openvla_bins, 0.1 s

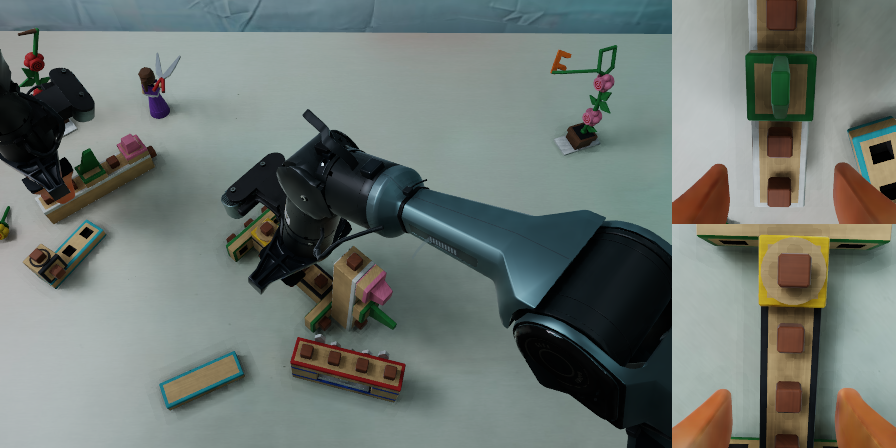R -42 42 710, -13 40 91, 68 -63 37, 53. L -369 -61 751, -1 47 88, 63 69 -36, 53. Camera 706, 2 -48 -88

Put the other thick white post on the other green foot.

128 128 128 128 128 128 137 128 128 128 128 128 128 137
